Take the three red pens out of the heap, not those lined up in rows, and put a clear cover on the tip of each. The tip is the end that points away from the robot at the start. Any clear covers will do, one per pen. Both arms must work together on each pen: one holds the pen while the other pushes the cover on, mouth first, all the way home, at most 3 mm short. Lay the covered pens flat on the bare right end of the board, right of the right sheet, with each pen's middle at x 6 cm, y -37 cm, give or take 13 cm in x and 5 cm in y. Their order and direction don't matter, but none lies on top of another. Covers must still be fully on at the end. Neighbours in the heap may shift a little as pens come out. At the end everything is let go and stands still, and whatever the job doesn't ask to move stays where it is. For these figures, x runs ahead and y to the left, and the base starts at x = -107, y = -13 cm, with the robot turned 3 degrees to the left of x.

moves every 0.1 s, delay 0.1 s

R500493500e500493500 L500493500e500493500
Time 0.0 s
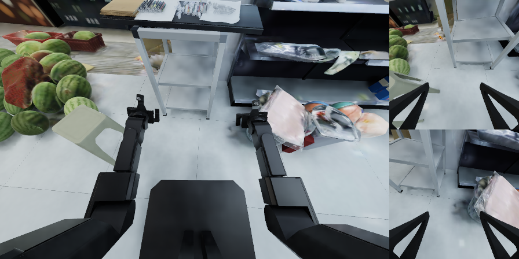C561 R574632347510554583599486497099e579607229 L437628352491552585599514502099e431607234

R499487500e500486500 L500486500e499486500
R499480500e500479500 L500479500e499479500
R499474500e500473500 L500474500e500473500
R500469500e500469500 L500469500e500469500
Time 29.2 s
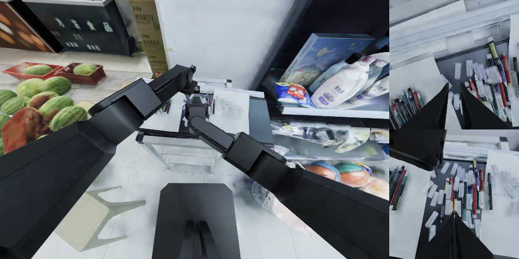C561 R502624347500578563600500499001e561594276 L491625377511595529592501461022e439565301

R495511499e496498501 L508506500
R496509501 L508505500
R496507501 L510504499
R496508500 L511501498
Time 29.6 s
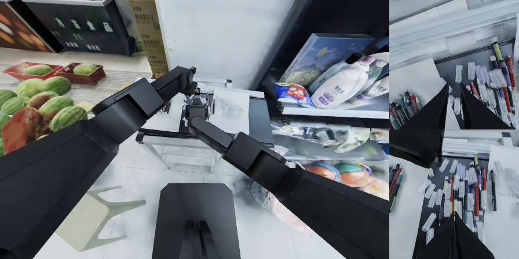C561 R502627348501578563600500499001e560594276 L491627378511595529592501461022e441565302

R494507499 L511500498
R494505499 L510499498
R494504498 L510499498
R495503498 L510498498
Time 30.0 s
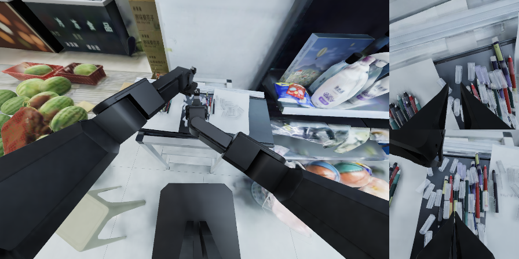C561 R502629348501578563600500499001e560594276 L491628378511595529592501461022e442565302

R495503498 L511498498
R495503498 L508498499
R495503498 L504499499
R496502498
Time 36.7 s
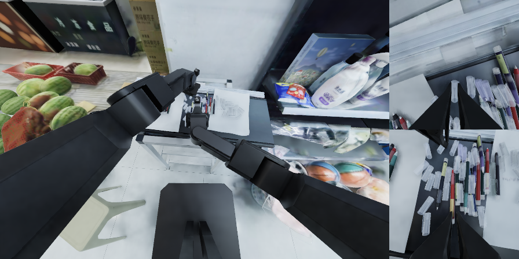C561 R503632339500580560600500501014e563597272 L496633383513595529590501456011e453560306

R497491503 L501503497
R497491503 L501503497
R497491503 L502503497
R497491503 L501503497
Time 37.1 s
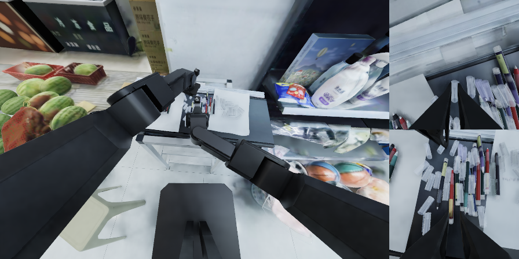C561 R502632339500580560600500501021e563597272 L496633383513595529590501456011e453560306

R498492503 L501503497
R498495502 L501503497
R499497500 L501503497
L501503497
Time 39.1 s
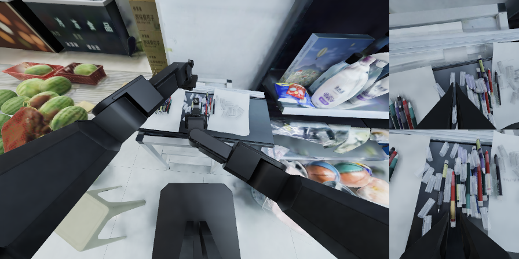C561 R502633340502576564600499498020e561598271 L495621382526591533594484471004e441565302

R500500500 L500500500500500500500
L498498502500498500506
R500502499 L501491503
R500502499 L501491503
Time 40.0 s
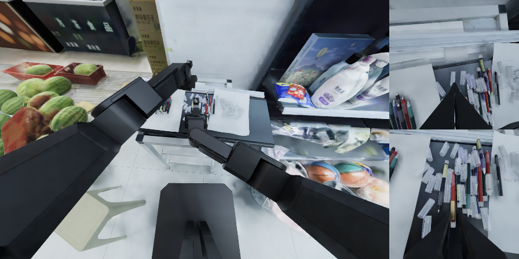C561 R501633340502576564600499499016e561598271 L495621381526591533595483472000e440566301

L499496502
L499496502
L500497501
hold
R498501498500500500505 L501500500500501501524
R497500496500500500505 L501502500500501502524
R496502495 L501514500499503508516
R495503496499500501500 L501523500498505512500
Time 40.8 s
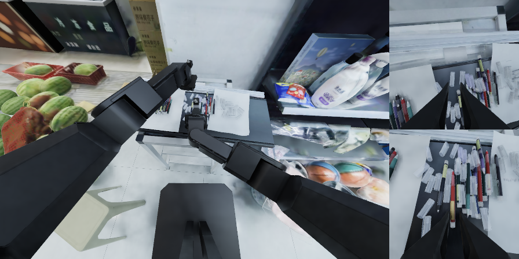C561 R502633340502576565600499499020e561598270 L495622382526591533594484472022e441566301

R495503496 L506523499497505512500
R495504496498500501500 L506517499498504509500
R496506495497501501500 L502513501499502507500
R496506495497501501500 L498510501500501506500
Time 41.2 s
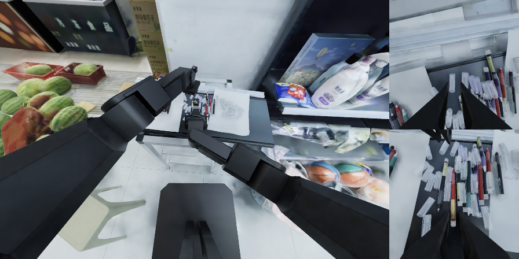C561 R501634339502577564600499498020e561598270 L496630381517594529594494466023e447564303

R495506495 L500508500500501505500
R496506495 L502506500500502504500
R496507494497500501500 L503506501500502503500
R496507494497500501500 L502503501500501503500
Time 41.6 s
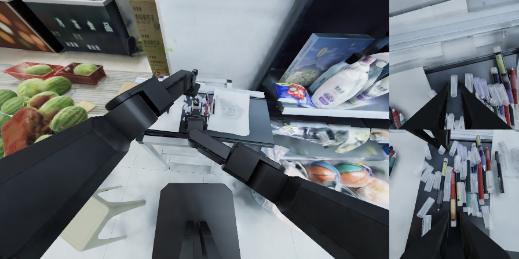C561 R501634339502577564600500497021e560598270 L496633381513595529594498465023e450563304

R496507494497500501495e500497503 L500504501499501503500
R497507494497499500495e500497503 L501506500
R498506496497498499492 L500507499
R499506496498499499492 L500506498
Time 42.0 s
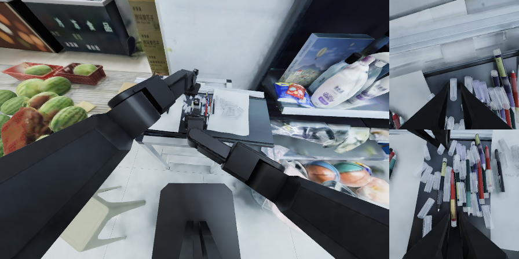C561 R501634339501577563600502495016e560598270 L496633383512595529594499465023e453562305

R499506496499499499493 L502504498500501502495
R499506496499498499494 L502504497500501502495
R499505495499498499495 L503504497500501502492
R500505495498500499495 L503504496500501501492
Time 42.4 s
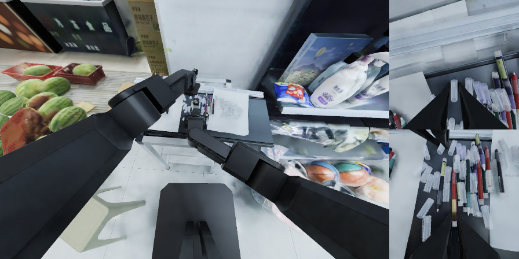C561 R501634339501577563600502496008e560598270 L495633383511595530594500465018e453561305

R500505495499500499495 L504504496499501501492
R500505496499500499495 L504504496499501500494
R500505495499500499506 L503504496499501500495
R500505495 L502504496499500501495
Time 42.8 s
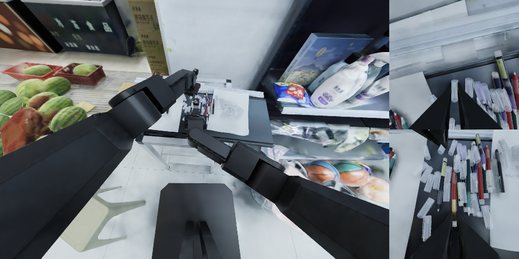C561 R501634339501577563600502496008e560598270 L496633383511595530594500465011e453561305

R500505496 L501504497499500501495
R500505496 L502504497499501500506
R500505496 L501504497
R500505496 L500504497
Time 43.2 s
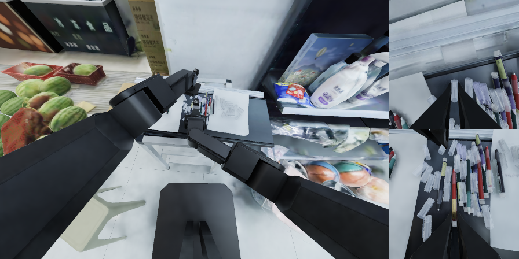C561 R501634339501577564600502496008e560598270 L496633383511595530593500464011e454561305

R500505496 L500504497
R500505496 L500504497
R500505496 L500504497
R500505496 L500504497
R500505496 L500504496
R500505496 L500504497
R500505496 L500504497
R500505496 L500504497
R500505496 L500504497
R500505496 L500504497
R500505496 L500504497
R500505496 L500504497
R500505496 L500504497
R500505496 L500504497
R500505496 L500500497
R500505496 L500496497
R500502493 L499487499500498498500
R500500491 L497478502502497497500
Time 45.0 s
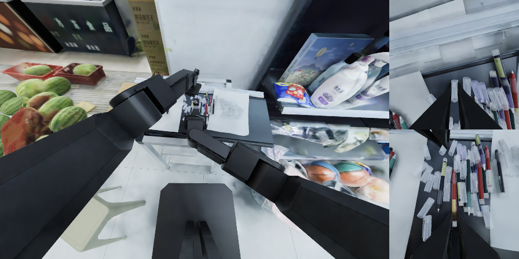C561 R501634339502577564600501496008e560598270 L497633382511595529593500464011e453562305

R498491487 L490466506504493491500
R499483485 L481459509505489486500
R501473490501497504500 L478463507506488484500
R504462499504496508500 L481469505506488484500
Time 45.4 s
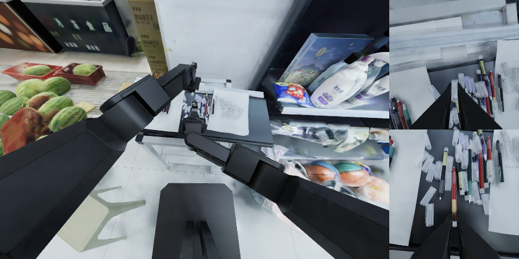C561 R500634333502581559600500497008e561598270 L497623382520592533596489474011e445565302

R506463505506494514500 L486474502505489483500
R506467507506492518500 L485475503505489484500
R512474506505494519500 L481477504506488485500
R513478505504494519500 L479478504506487485500
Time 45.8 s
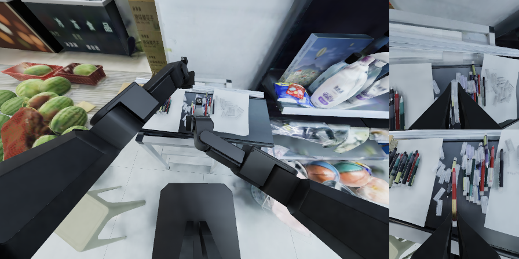C561 R500626332481578560598517509008e570599267 L494615382534584541594468487011e437572297

R513478506504494519500 L479480502505487484500
R514477508505495518500 L481479502505488484500
R516478508505495517500 L481479502505487485500
R515480507505494517500 L481479502505487485500
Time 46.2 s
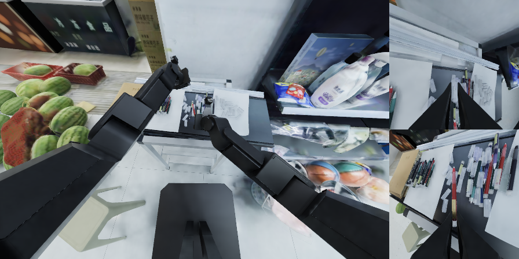C561 R501623331455569557589541521008e581600258 L491610381544573552586448500011e433579289

R516480509505495517500 L487479499505488485500
R516481511505496517500 L492480497505487485500
R515484513504496514500 L503485494504493490500
R516493513502498509500 L513490491502498496500
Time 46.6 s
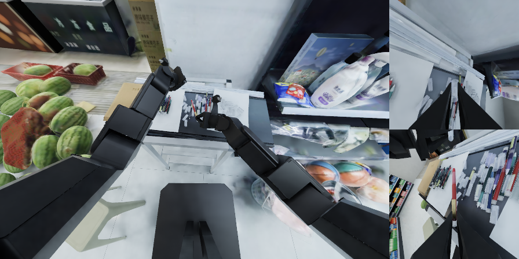C561 R502617331432552552572561533008e588600252 L487606380547562563573433511011e432586282

R515494513502499507500 L515491493
R512492511502500506500 L511491494
R511492512502501504500 L506495494
R509491512502501503500 L503497494
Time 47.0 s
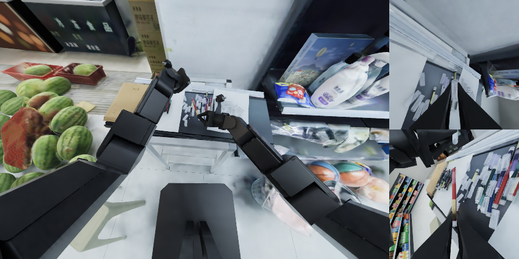C561 R504616333425544549564568537008e591599251 L492605377548560564571431511011e435589280

R508491513502501502500 L503496495
R508489514502501502500 L503495495
R508488514503502502500 L503494496
R508486514504502501500 L501495496
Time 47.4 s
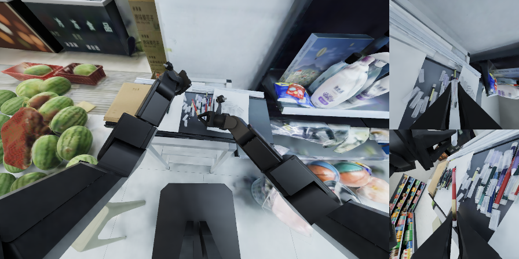C561 R504618333423542547561570537008e591599251 L494606374548560564572431511011e436590278

R507486513503502500500 L500495498
R507486512503502500500 L500494500
R506485512504502501500 L499494501
R506485512504502501500 L499494501
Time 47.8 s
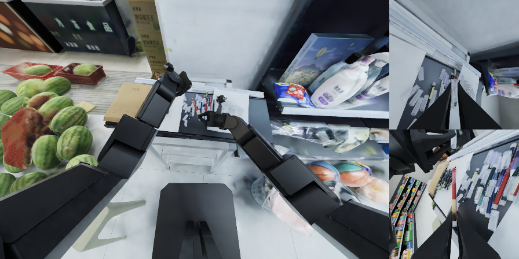C561 R504617334423542548561570537008e591599251 L494606373548560564572431511011e436591278

R506488509 L499494501
R503492505 L499495501
R501496501 L499496501
R499496501 L499497501
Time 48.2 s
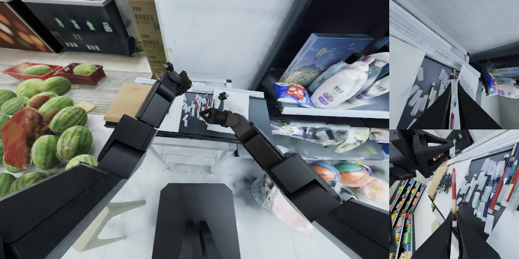C561 R506615336424541550562569537008e592598252 L494605373548560564572431511011e436591278

R499497500 L498498501
R499497500 L498498501
R499497500 L498498501
R499497500 L498498501
R500497500 L498499501
R500498500 L498499501
L498499501
hold
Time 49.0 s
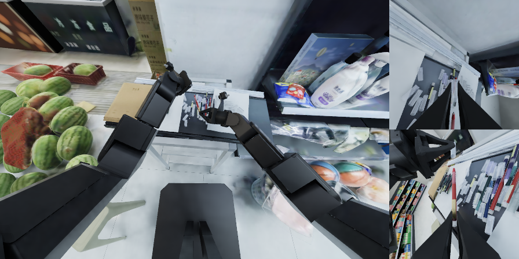C561 R506615336424540550561569538008e592598252 L494605373548560564572431510011e436591277

hold
L500501498
L501502495
L502501494
L503503492
L503504492
L503503492
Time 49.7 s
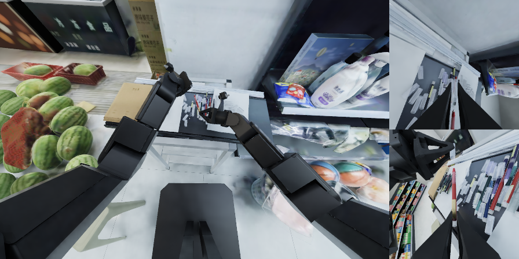C561 R506615336424540550561569538008e592598252 L495605372548559565571431511011e436592276

L503503493
L503502494
L502501496
L502501497
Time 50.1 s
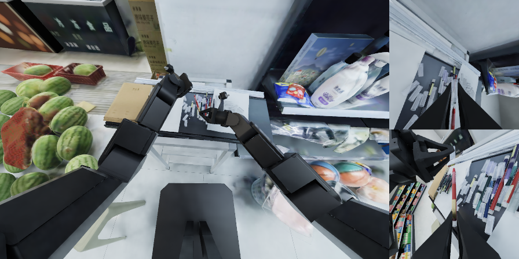C561 R506615336424540550561569538008e592598252 L495606370548559565571431511011e436593275

L502502498
L502502498
L501502498
L501502498
L501501498
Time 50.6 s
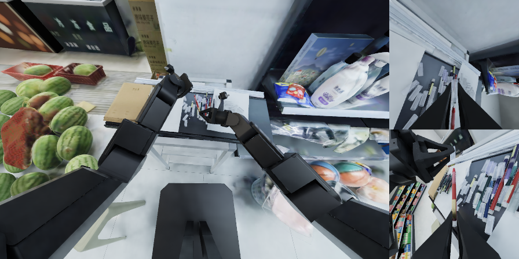C561 R506615336424540550561569538008e592598252 L495606370548560565572431510011e436593275

hold
hold
hold
L502501496
L504502491
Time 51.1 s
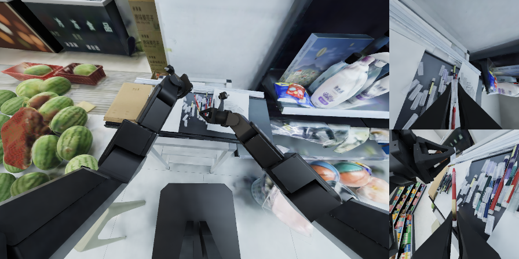C561 R506615336424540550561569538008e592598252 L495606369548560564572431511011e436593274

L506504487
L507503486
L508501485
L508501485
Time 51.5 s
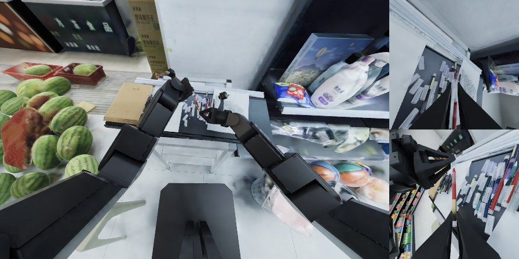C561 R506615336423540550561569538008e592598252 L496608365547560565572432511011e436595271

L509501486
L507501489
L507500492
L506500492
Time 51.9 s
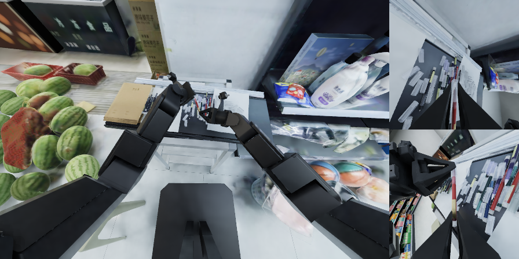C561 R506615336423540550561569538008e592598252 L498609360547560564572432511011e436597268

L506500492
L506500492
L507500492
L506499494
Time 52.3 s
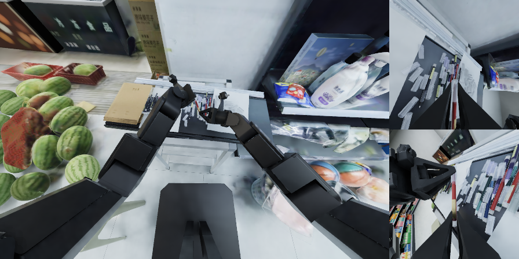C561 R506614336423540550561569538008e592598252 L499609358547560565572432511011e436598266

L506500495
L506500496
L506500496
L506500496
L506500496
L506500496
L506500497
L506500497
L506500497
L506500497
L506500497
L505500497
L505500497
L505500497
L505500497
L505501497
L505500497500501499515
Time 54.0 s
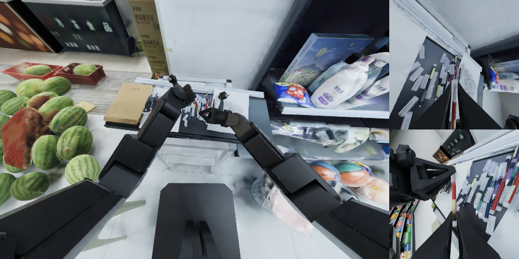C561 R506614336423540550561569538008e592598252 L499609358546559566572432511011e436599266

L505501497500501499515
L504500498500501499510
L498497503
L496496505
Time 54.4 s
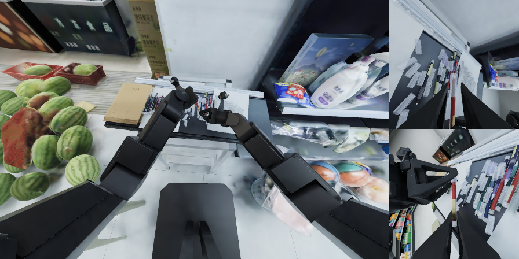C561 R506614336423540550561569538008e592598252 L501610356548559564572431510025e437599265

L496498504
L496499504
L495498506
L493496503
L491492499
